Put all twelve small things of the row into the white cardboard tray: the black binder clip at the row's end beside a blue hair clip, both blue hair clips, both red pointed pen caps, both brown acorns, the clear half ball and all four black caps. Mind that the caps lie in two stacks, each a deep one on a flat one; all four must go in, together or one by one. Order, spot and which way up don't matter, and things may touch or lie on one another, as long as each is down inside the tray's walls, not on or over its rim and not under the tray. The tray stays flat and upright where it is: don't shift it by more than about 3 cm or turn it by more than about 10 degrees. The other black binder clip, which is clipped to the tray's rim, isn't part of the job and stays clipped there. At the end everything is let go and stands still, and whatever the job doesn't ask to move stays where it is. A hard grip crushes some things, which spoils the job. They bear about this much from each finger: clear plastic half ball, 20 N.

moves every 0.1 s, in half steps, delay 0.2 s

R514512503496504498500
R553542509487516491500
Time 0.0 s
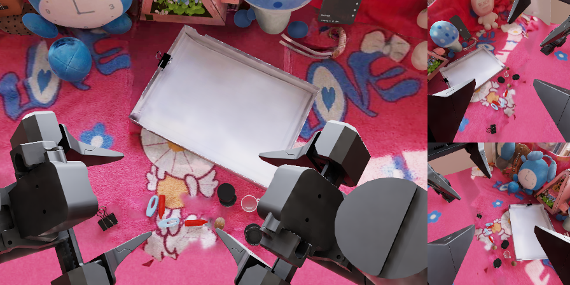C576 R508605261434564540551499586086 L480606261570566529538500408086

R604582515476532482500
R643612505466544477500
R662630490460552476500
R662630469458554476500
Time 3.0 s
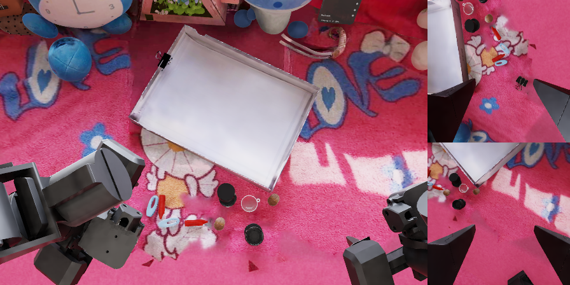C576 R558644253477593530592510539086 L465648260523597512445523419086

L465542489494540525500
L469536491494534521500
L475526490495528516500
L481518494495520512500
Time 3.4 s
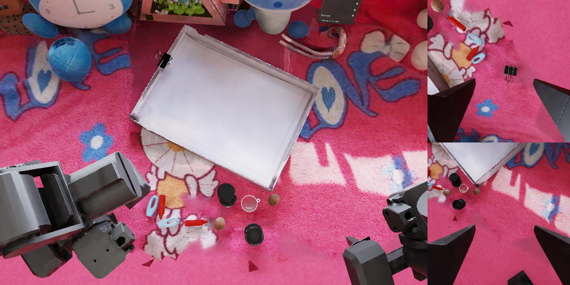C576 R558644253477593530592510539086 L458657257507600504421508439086

L488510497497512506500
L494504499
hold
hold
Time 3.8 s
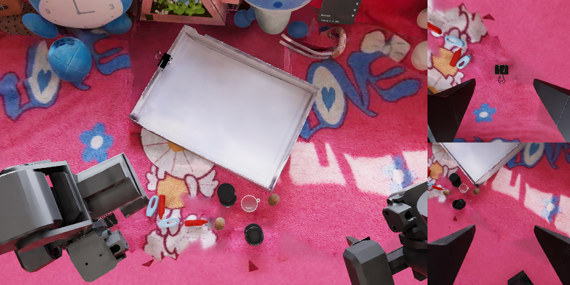C576 R558644253477593530592510539086 L454660256500600500414500449086

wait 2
L500514500500500500495
L502526500500500500495
L502530500500500500492
L502530502500500500492
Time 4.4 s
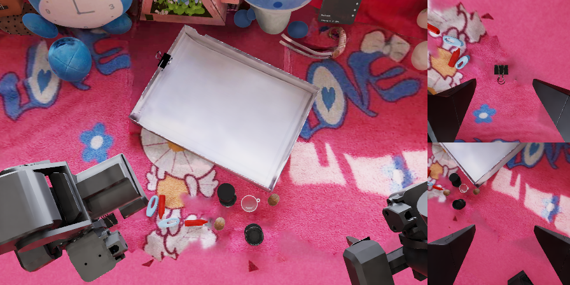C576 R558644253477593530592510539086 L454662256500600500414500449081

L502520502502500500495
L502520500502502500492
L502524500500502500492
L500530502500500500492
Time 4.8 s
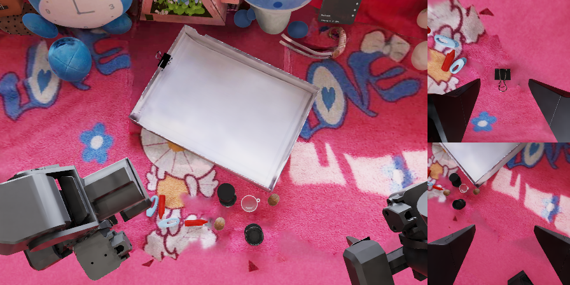C576 R558644253477593530592510539086 L454667256500600501414501449068

L502530502500500500492
L500520500500500500492
L500514500
L500512502500500500496
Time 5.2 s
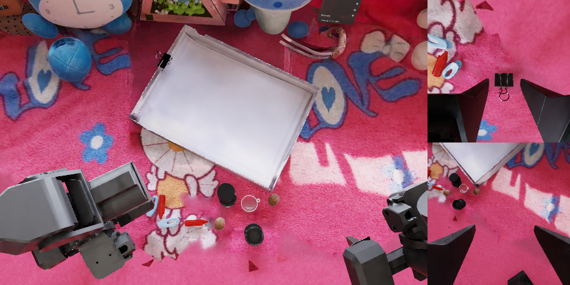C576 R558644253477593530592510539086 L454672256500600501414501449048

L500510500500500500492
L500504500500500500492
L500500500500500500492
L500500500500500500492
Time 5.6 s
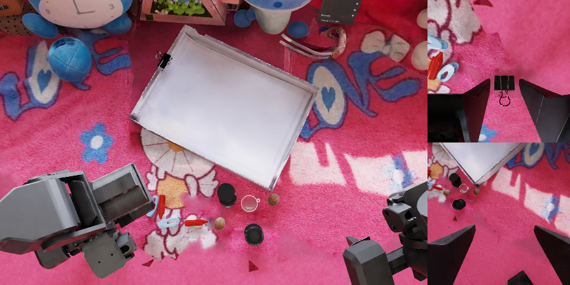C576 R558644253477593530592510539086 L454674256500600501414501449043

L502500502500500500492
L500500500500500500492
L500500500500500500492
L500500500500500500492
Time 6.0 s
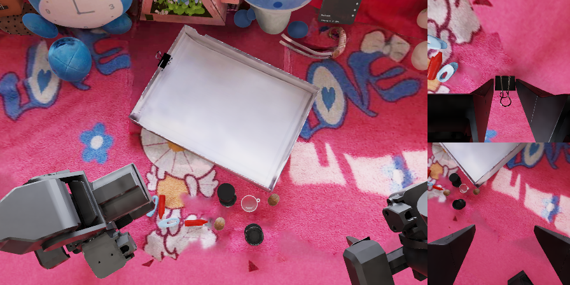C576 R558644253477593530592510539086 L454674256500600501414501449030

L500500500500500500495
L500500500500500500492
L500500500500500500495
L500500500500500500495
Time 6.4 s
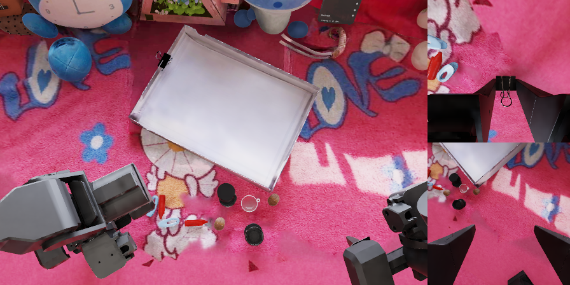C576 R558644253477593530592510539086 L454674256500600501414501449026

L500482500500500500506
L500464500
L505444510500484500500
L508432519500468500500
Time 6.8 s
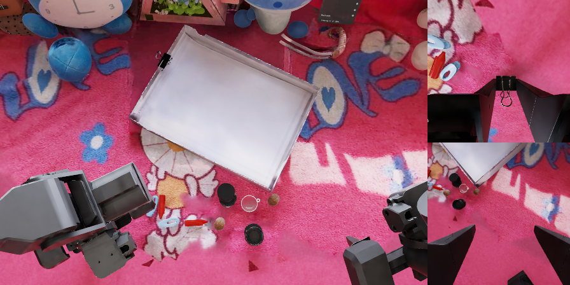C576 R558644253477593530592510539086 L454672256501600501414501449026

L515426537502458498500
L519426551500460498500
L526428562500460498500
L526432566500460500500
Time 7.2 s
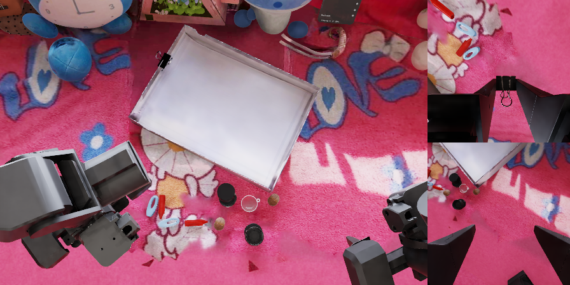C576 R558644253477593530592510539086 L457659261500600501426501433026

L526436568500468500500
L526438570500478500500
L516462543500490500500
L505488514
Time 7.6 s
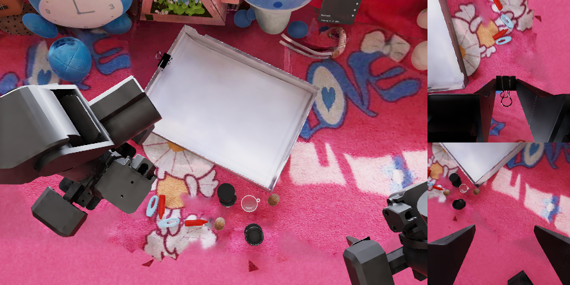C576 R558644253477593530592510539086 L462646274500600501445501417026

hold
hold
hold
hold
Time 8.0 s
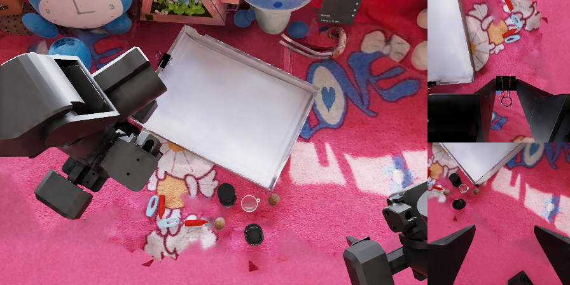C576 R558644253477593530592510539086 L464643278500600501447501415026

L507504507
L521520530
L536540561
L546562586
L547578600
L541590601
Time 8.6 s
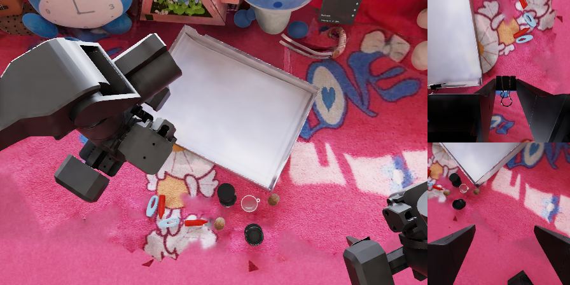C576 R558644253477593530592510539086 L468649286500600501447500415026

L529590594
L519578575
L510550545
L506520518
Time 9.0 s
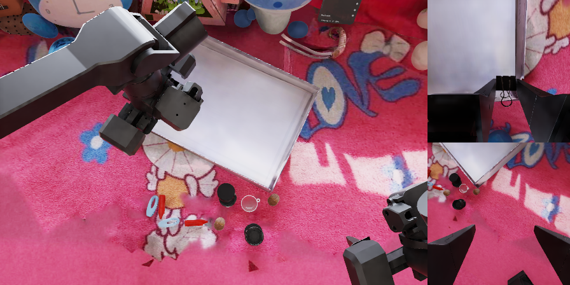C576 R558644253477593530592510539086 L475667305499600501447500415026

L502504504
hold
hold
hold
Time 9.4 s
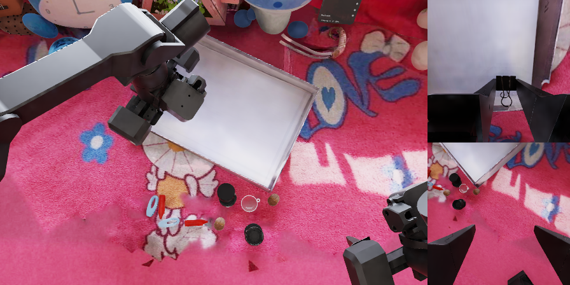C576 R558644253477593530592510539086 L476671309500600501447500415026

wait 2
L500506502
L500510500
L500508498500500500514
L500504498500500500513
L500482500500500500508
L500462500
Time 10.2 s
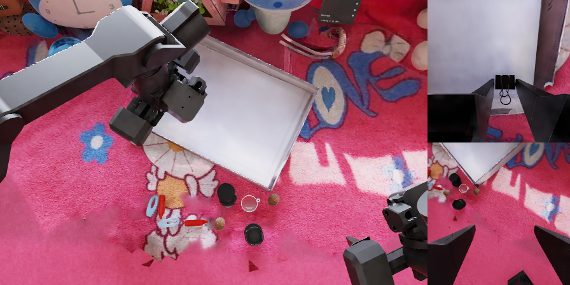C576 R558644253477593530592510539086 L476673309500600501447500415036

L502442482500484500500
L502434460500466500500
L508432433500458498500
L509436419498458498500
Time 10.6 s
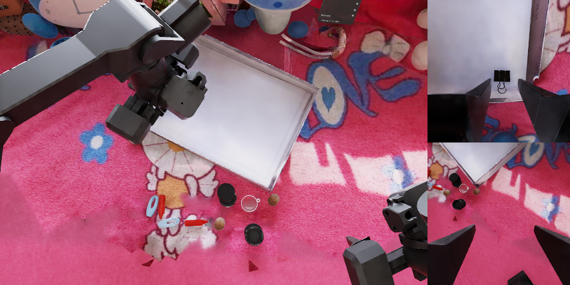C576 R558644253477593530592510539086 L477664307500600501452500412039

L505464445498476500500
L500490482500492502500
hold
hold
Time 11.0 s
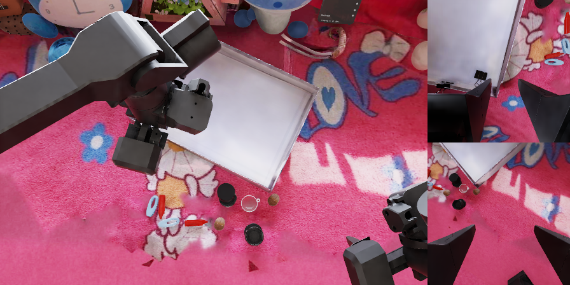C576 R558644253477593530592510539086 L478654295500600501473501404039

hold
hold
L503502492
L511506469500494498500
L523512438500488498500
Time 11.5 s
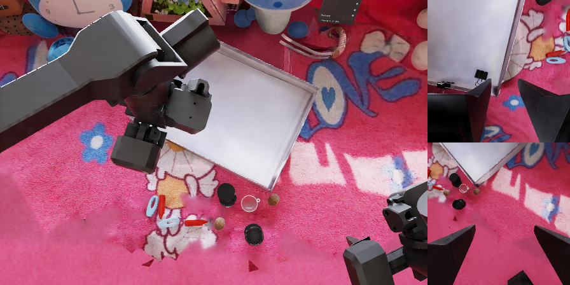C576 R558644253477593530592510539086 L478654295499600501473501404039

L526518411498482498500
L525524393498480500500
L516526384498478500500
L506526387498478500500
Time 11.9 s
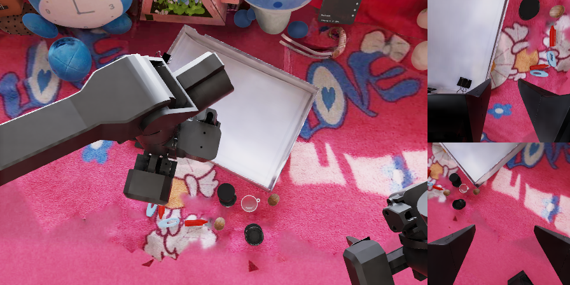C576 R558644253477593530592510539086 L482657282499600501481501402039

L499524402500480498500
L495520424500484498500
L496512452500490500500
L498504480
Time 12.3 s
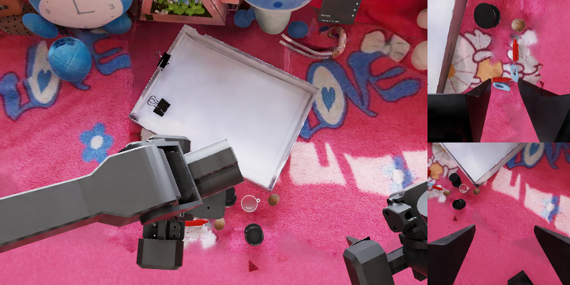C576 R558644253477593530592510539086 L483662261499600501496501400039

L500500496
hold
hold
hold
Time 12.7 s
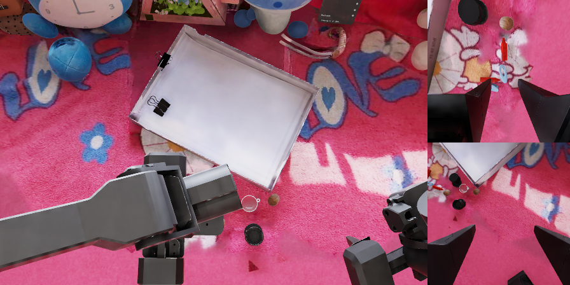C576 R558644253477593530592510539086 L483663256499600501499501400039

hold
L502510500500498498500
L500524500500494500500
L500530500500492500500
L500532500500492500500
L500530500500492500500
L500530500500492500500
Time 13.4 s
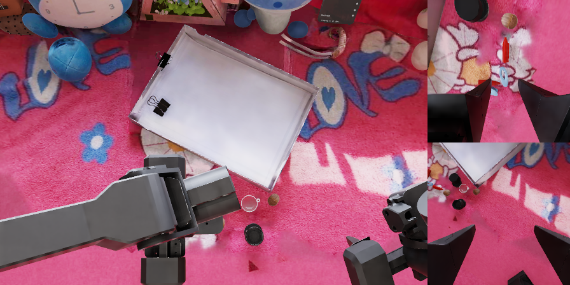C576 R558644253477593530592510539086 L482667257499600501502501400039

L500526500500492500500
L500522500
L500516500
L500510500500500502495
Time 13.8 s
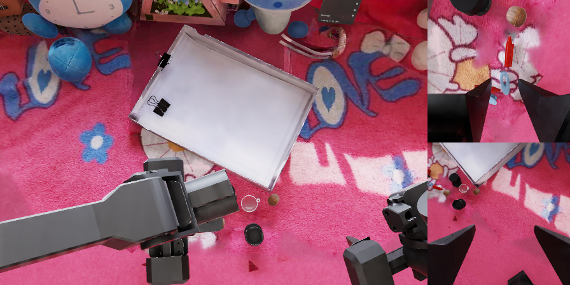C576 R558644253477593530592510539086 L483673257500600501507501400039

L500504500500500502495
L500500502500500500492
L500500500500500500492
L500500500500500500495
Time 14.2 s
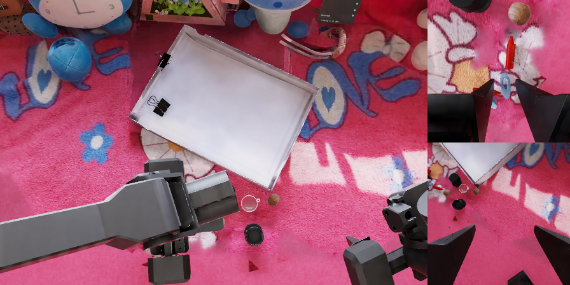C576 R558644253477593530592510539086 L483674257499600501508501400031

L500500500500500500492
L500500500500500500492
L500500500500500500492
L500500500500500500494
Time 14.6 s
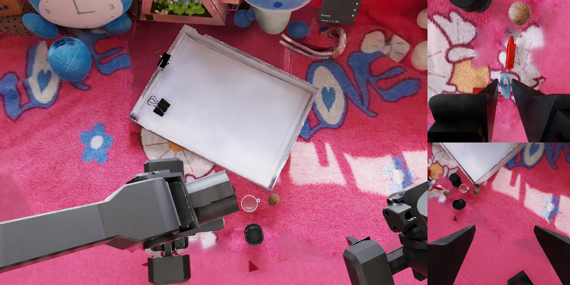C576 R558644253477593530592510539086 L483674257499600501508501400016

L500500500500500500495
L500500500500500500495
L500500500500500500495
L500500500500500500495
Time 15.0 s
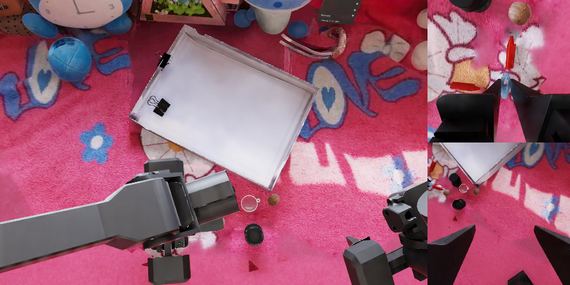C576 R558644253477593530592510539086 L483674257499600501508501400012

L500480500500500500506
L500458500
L501434514502516498500
L501424528504532498500
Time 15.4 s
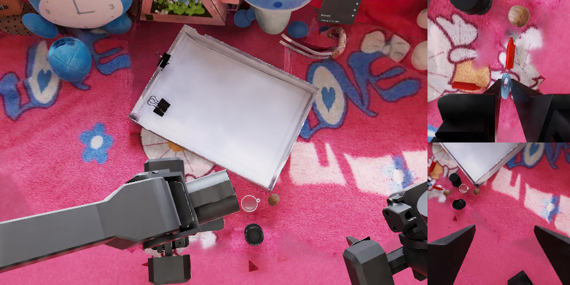C576 R558644253477593530592510539086 L483672257499600501508501400011

L501422554506542497500
L502424572506540497500
L502426586506534497500
L500430590506532497500
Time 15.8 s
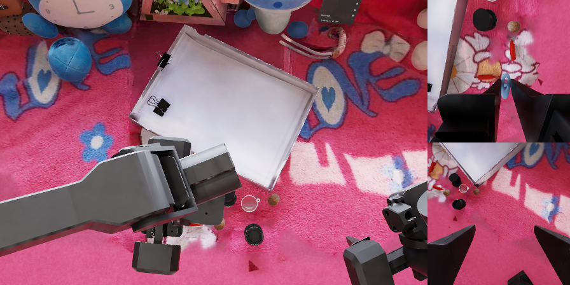C576 R558644253477593530592510539086 L483657264501600503487503401011

L501458556504518498500
L502486518500506500500
hold
hold
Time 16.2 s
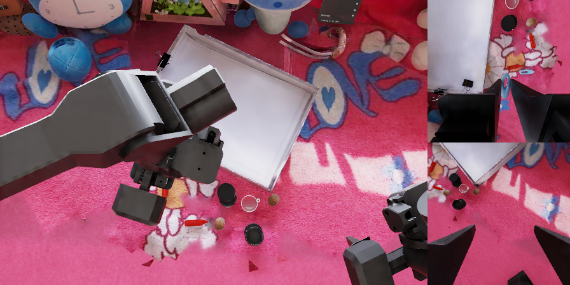C576 R558644253477593530592510539086 L483647278504600505470506405011

hold
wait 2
L503512516
L511546557
L515586605
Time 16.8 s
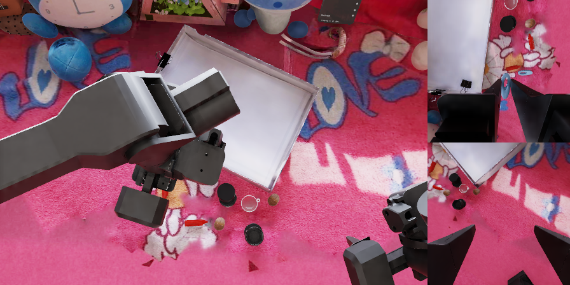C576 R558644253477593530592510539086 L484647278503600504470505405011

L508612630
L497610623
L491578583502502500500
L495534535
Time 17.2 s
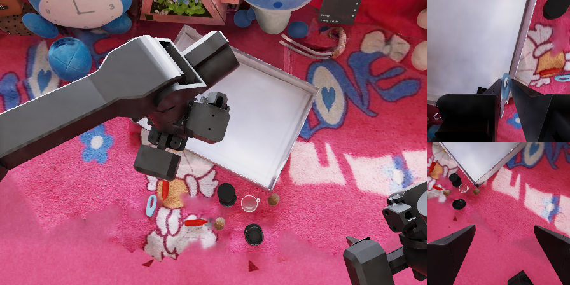C576 R558644253477593530592510539086 L485664297503600504471505404011

L501506506
hold
hold
hold
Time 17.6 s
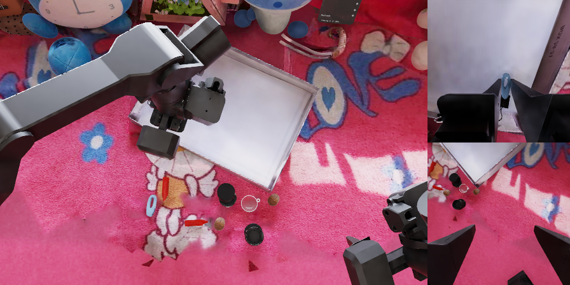C576 R558644253477593530592510539086 L485672305504600504469505405011

hold
L500508500
L500512500
L500510500500500502515
L500502500500500500515
L500484500500498500509
L498468498
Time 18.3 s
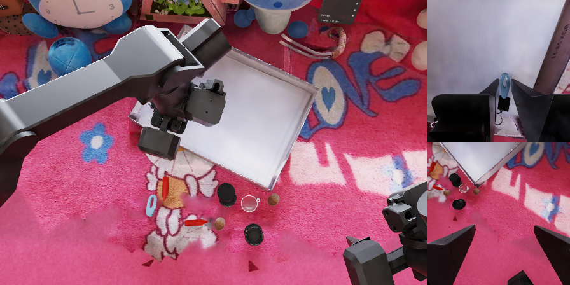C576 R558644253477593530592510539086 L485673305503600504469505405022

L494452482494500505526
L489448467491500509527
L487446449495500507515
L482448433
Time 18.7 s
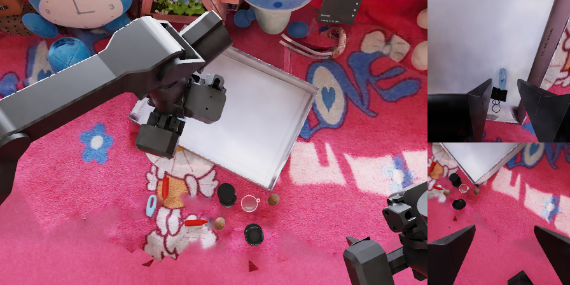C576 R558644253477593530592510539086 L484666303501600503470503405046

L490470457
L497490484
hold
hold
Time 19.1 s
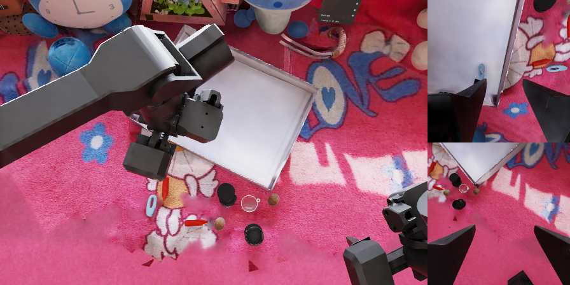C576 R558644253477593530592510539086 L482658293499600501470500405053

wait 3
L500500496500494500500
L501502492500488498500
L499500488500482498500
L499500484500478498500
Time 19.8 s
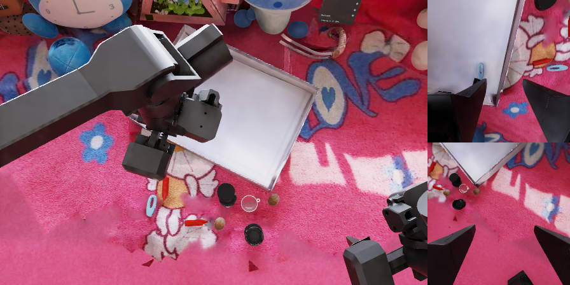C576 R558644253477593530592510539086 L482658293499600501472500404053

L500500480500472500500
L500502476498468500500
L498502474498464498500
L497502472500460498500
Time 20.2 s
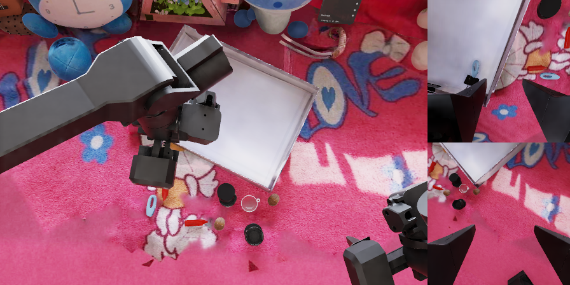C576 R558644253477593530592510539086 L481659290499600501489501401053

L497502472500456498500
L497504468500456498500
L495504466500454498500
L495504466500452498500
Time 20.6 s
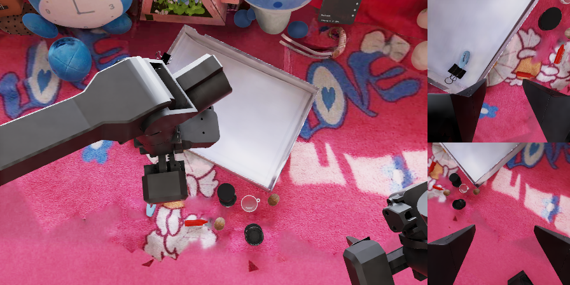C576 R558644253477593530592510539086 L481659284499600501517501401053

L493504466498452498500
L491506467498452500500
L491506467500452498500
L489506467500452498500
